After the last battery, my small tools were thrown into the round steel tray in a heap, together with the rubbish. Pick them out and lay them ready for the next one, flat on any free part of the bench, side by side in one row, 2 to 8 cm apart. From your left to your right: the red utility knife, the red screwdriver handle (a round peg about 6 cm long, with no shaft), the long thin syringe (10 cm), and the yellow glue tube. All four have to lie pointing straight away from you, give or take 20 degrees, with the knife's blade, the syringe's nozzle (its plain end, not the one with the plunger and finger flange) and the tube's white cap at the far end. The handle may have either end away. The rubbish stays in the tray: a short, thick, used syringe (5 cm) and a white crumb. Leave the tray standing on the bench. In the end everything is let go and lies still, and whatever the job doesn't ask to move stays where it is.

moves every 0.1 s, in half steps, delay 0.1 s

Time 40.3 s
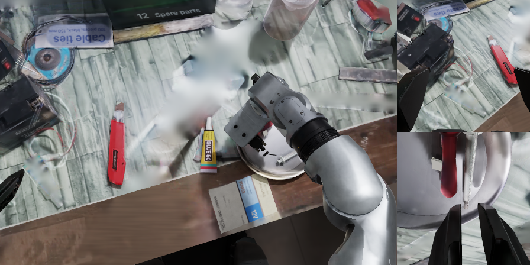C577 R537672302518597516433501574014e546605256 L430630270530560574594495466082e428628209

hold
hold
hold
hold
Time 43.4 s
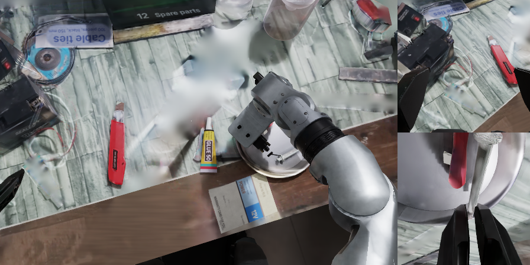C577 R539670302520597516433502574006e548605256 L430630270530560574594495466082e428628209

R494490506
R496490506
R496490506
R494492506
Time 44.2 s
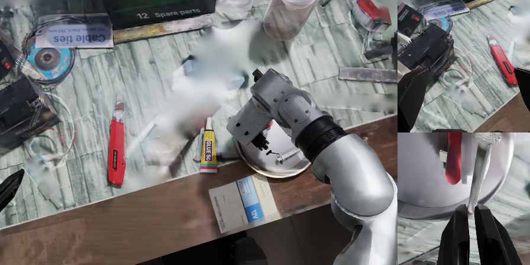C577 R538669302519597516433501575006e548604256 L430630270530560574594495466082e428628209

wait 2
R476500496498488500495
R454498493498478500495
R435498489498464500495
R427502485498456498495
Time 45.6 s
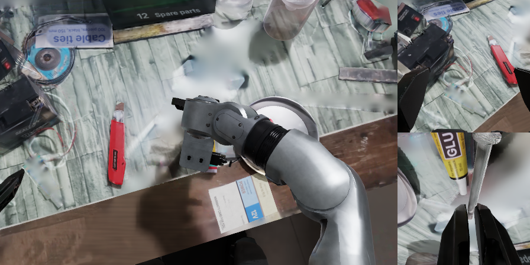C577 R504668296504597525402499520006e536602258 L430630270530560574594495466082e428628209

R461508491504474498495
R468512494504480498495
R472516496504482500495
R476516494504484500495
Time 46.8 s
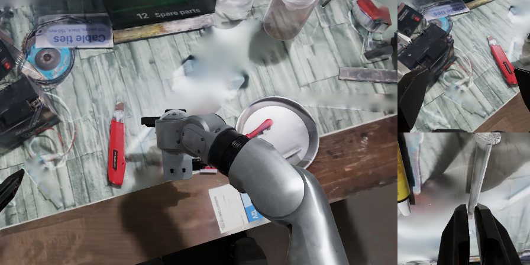C577 R491674294496596529400497496006e526606256 L430630270530560574594495466082e428628209

R502516496500498498516
R502512496500498498516
R504510494500498498511
R504510494
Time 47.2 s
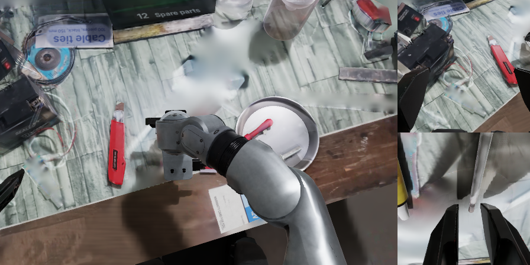C577 R491675294496596529400497497020e525607256 L430630270530560574594495466082e428628209

R502508494
R502506496
R502504498
hold
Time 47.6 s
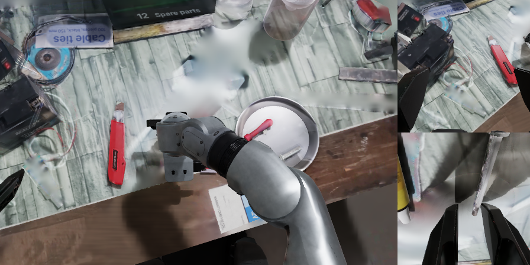C577 R492676293497596529400498496020e526607256 L430630270530560574594495466082e428628209

hold
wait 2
R500484500
R500468500
R516452499498514502500
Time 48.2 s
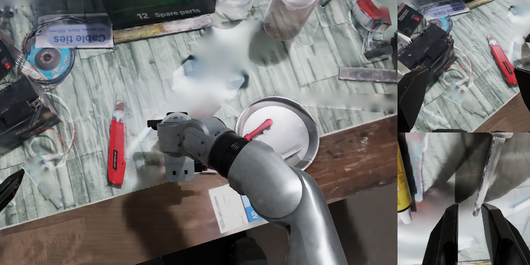C577 R492675293497596529400498495020e527606256 L430630270530560574594495466082e428628209

R528446498496526504500
R544454495494538504522
R547464493494540504522
R553476494494544506512
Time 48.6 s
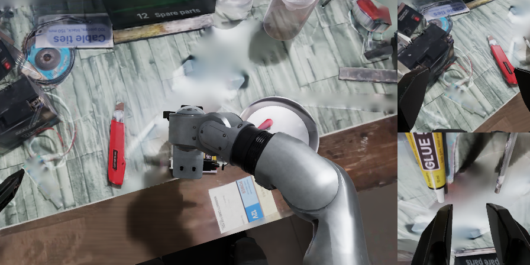C577 R500668294503596528401500511035e535602258 L430630270530560574594495466082e428628209

R555484492494546506500
R555488494494546506500
R554488496494546506500
R554490498494548506500
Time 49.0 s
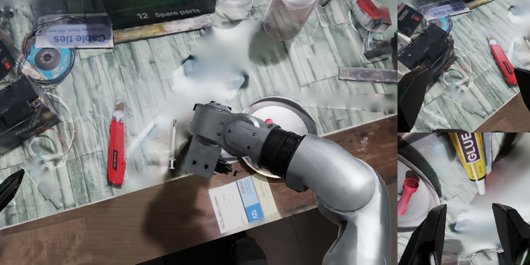C577 R512666293510597523408500538042e543602257 L430630270530560574594495466082e428628209

R554490498496548506500
R552492498496548506500
R548494497496544506500
R530496500498530504500
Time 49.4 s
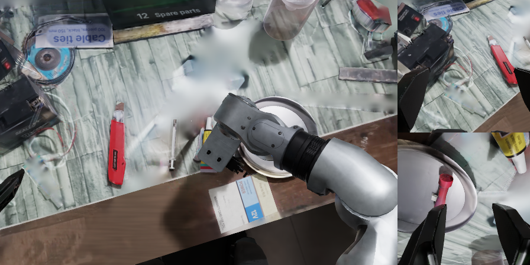C577 R523666293515597517422501563042e549602256 L430630270530560574594495466082e428628209

R524498502498526504500
R522498502500524504500
R524500500500524504500
R520500501500520504500
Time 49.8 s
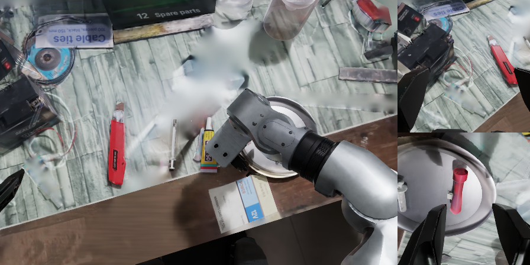C577 R528666292516598513433501574042e551602255 L430630270530560574594495466082e428628209

R512504501498514504500
R510504503500512504500
R508502505500510504500
R502504502500508504500
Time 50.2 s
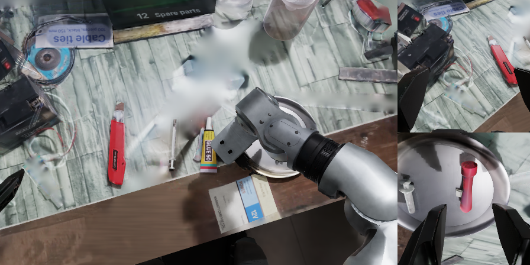C577 R531668292517598511439502579042e552603254 L430630270530560574594495466082e428628209

R502506504502506504500
R498508504
R496502504
R496498504
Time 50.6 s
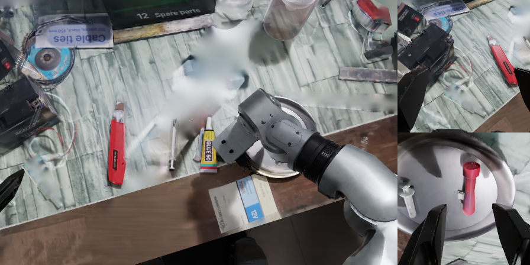C577 R532669292517598511441501581042e553604254 L430630270530560574594495466082e428628209

R496498502
R496498502
R496496502
R496496502
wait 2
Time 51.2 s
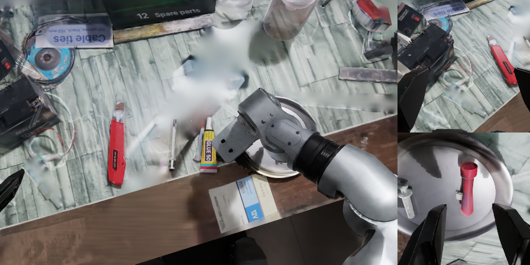C577 R532669292516598511441501581042e552604254 L430630270530560574594495466082e428628209

hold
hold
R498504498500500500491
R496508494500500500491
R497514492500498500495
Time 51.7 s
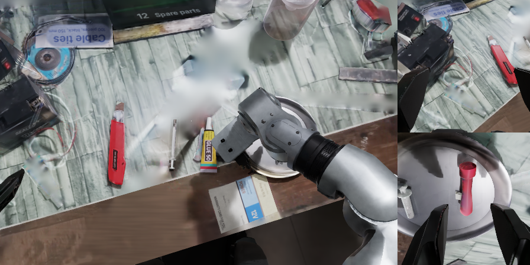C577 R532669292516598511441500581036e552604254 L430630270530560574594495466082e428628209

R495518492
R496520496
R498520498
R502520500
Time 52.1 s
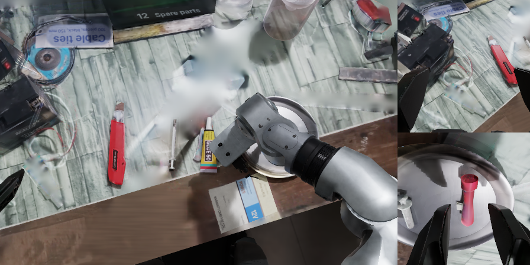C577 R530672291514598511441500581034e552606254 L430630270530560574594495466082e428628209

R504520500
R504520500
R502518500
R502514498
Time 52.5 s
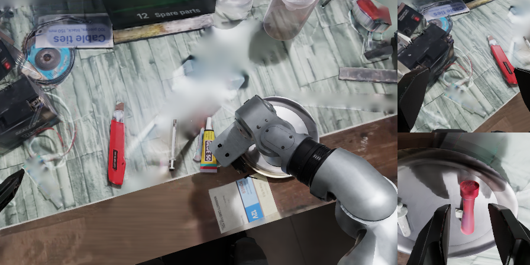C577 R530675291514598511441500581034e551607254 L430630270530560574594495466082e428628209

R502508498
R504504498500498496474
R502500498498498498474
R502500498498498498487
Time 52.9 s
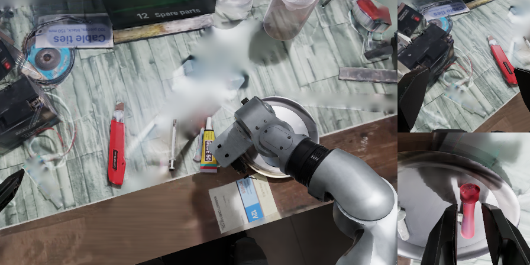C577 R530676291515598511441500581018e551608254 L430630270530560574594495466082e428628209

R500500498500496498493
R502496500500498498493
R502492500500498498493
R504482500
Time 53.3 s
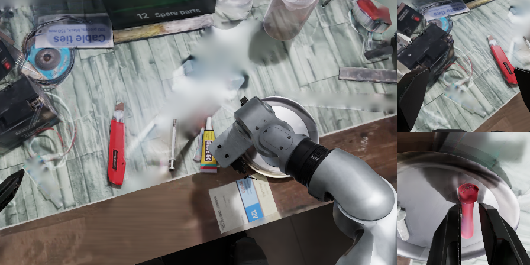C577 R530676291515598511441500580015e551608254 L430630270530560574594495466082e428628209

R502470502
R500462502
R498458500
R498472500
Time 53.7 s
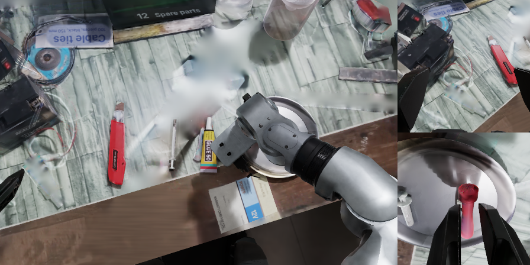C577 R531670291516598511440501580015e552605254 L430630270530560574594495466082e428628209

R496486500
R496496500
R498496502
R498496502
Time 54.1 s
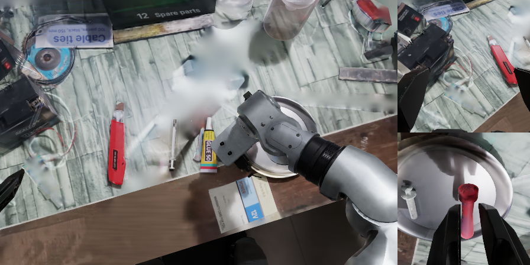C577 R531669291516598511440501580015e553604254 L430630270530560574594495466082e428628209

R498496502
hold
hold
hold
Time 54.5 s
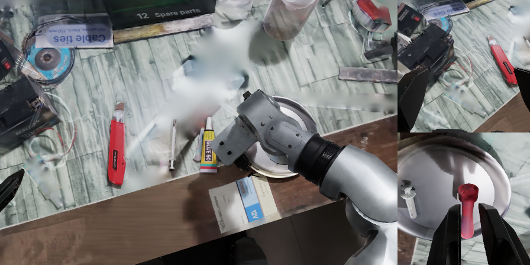C577 R531668291516598511440500580015e553604254 L430630270530560574594495466082e428628209

hold
R478498498500490500490
R454498495500480502490
R434500491502470502490
R427502489502464502490
R424500491504460500490
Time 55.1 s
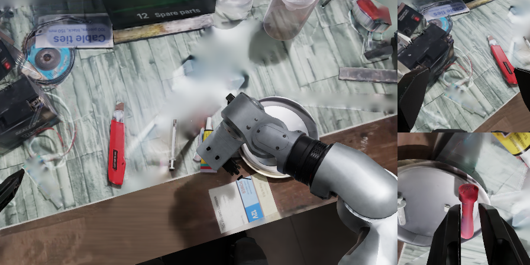C577 R522667290512598513431499573015e550604255 L430630270530560574594495466082e428628209

R422500491504458500490
R422502491504458500490
R424504491504458500490
R426504493504458500490
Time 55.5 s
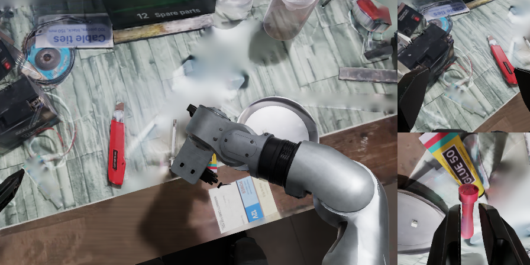C577 R507667288506598516415497553015e542604257 L430630270530560574594495466082e428628209

R426502493506458500490
R426504493506458500490
R426506493506458500490
R428510493506460502490
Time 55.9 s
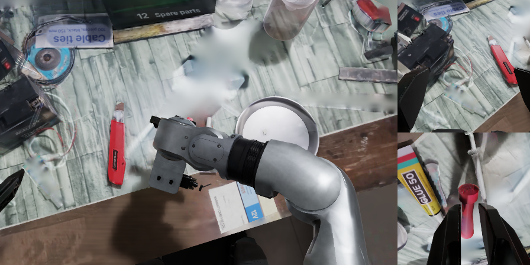C577 R490667285498598520404493526015e532604258 L430630270530560574594495466082e428628209

R438512494506466502490
R462512497504478500490
R472514500504482498490
R474518500504482498490
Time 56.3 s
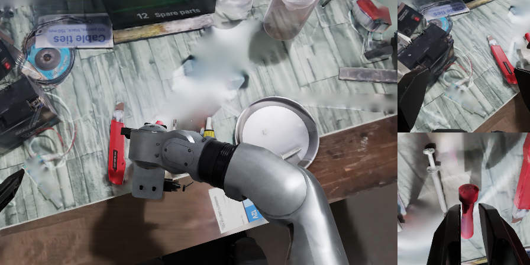C577 R481668284493597521401491511015e525605257 L430630270530560574594495466082e428628209

R478516498504486498490
R490520501504490498490
R494520502502492498490
R494522500502494498490
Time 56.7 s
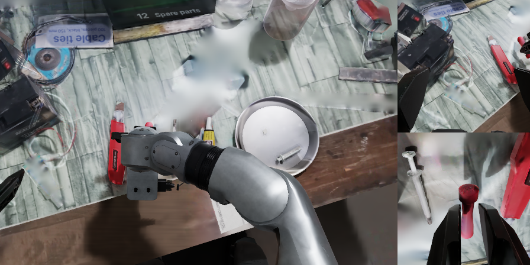C577 R477670284491597522401490503015e521606255 L430630270530560574594495466082e428628209

R500524498
R504524498
R504522498
R504520498
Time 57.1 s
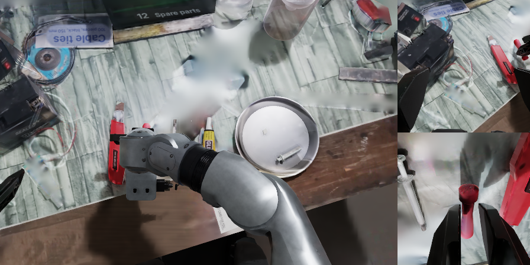C577 R476673284490597523401489502015e519607254 L430630270530560574594495466082e428628209

R504520500
R504516498500496498516
R504512498500496498516
R506510498500498496512
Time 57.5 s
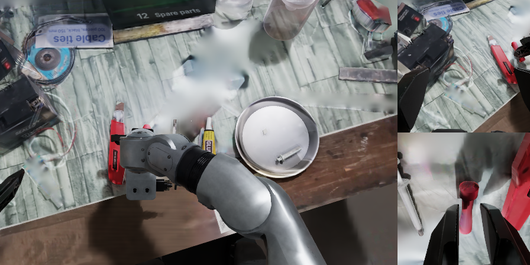C577 R476675284489597523401489501029e517608253 L430630270530560574594495466082e428628209

R508510499
R506510496
R506510494
R504506496
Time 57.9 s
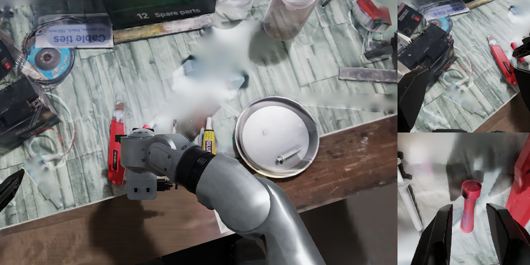C577 R476675284490597523401490501030e517608253 L430630270530560574594495466082e428628209

R502504498
hold
hold
hold
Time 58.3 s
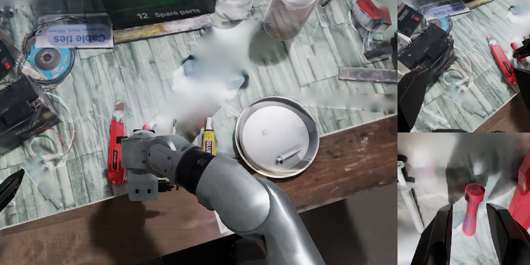C577 R477676284491597523400491500030e517608253 L430630270530560574594495466082e428628209

hold
R500484500
R500470500
R512452501498500502540
R520444497498500504540
R540448499496500504535
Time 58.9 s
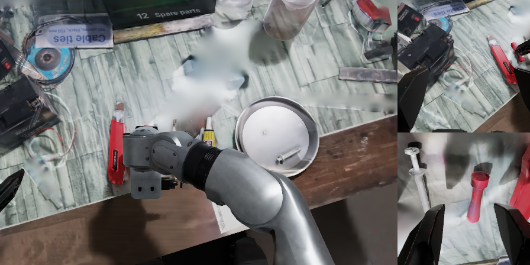C577 R481670286494597524400493501064e523605256 L430630270530560574594495466082e428628209

R545458491496496504516
R557468494496496504506
R556472496498496504500
R558474496498496504500
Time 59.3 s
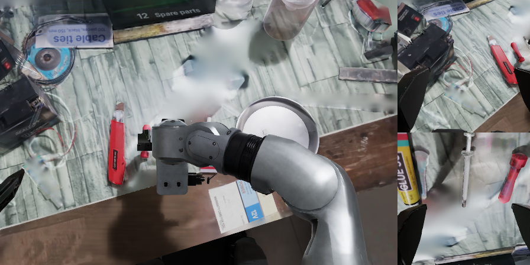C577 R492665286494597522400493501079e534601258 L430630270530560574594495466082e428628209

R560478496498496504500
R560482498498496504500
R560484498
R564484498e562494480
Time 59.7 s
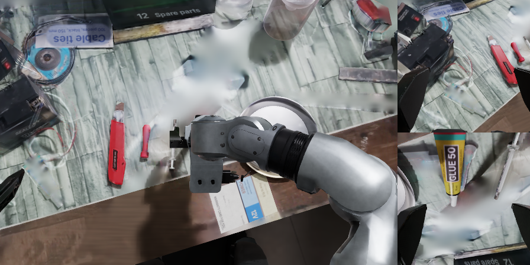C577 R505662286494598521400493501079e546597257 L430630270530560574594495466082e428628209

R566486499e560494476
R560482502
R548478505502498504500
R538484503
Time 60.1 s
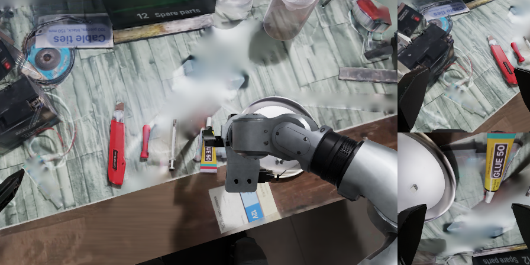C577 R518661286494598520400494501079e556595254 L430630270530560574594495466082e428628209

R528486502
R526488504
R522488504
R518490503
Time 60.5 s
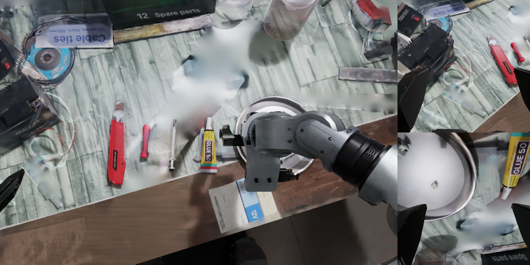C577 R524659286494598520400493501079e560593251 L430630270530560574594495466082e428628209

R512490503
R510490503
R510490503
R512488503
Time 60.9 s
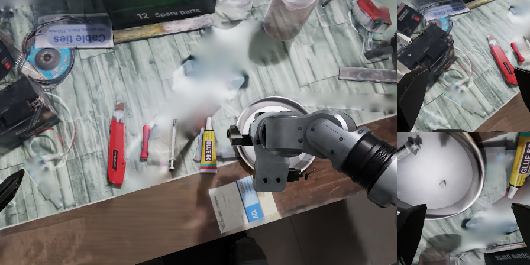C577 R527659286493598519400493500079e562593250 L430630270530560574594495466082e428628209

R512488505
R508488505
R502490504
R498490506
